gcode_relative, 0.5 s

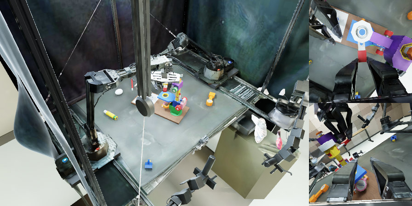R 59 30 152, -95 28 11, 20 87 -45, 27. L -29 23 209, 15 -20 -97, -76 -65 2, 18. Camera -682 661 1017, 54 -46 -71, -66 -75 0

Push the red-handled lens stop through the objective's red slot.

T1 G91 G1 X0.0 Y0.0 Z0.0 A0.0 B0.0 C0.0 S26.2
T2 G91 G1 X8.0 Y-5.4 Z0.6 A-0.3 B0.0 C-1.1 S0.0
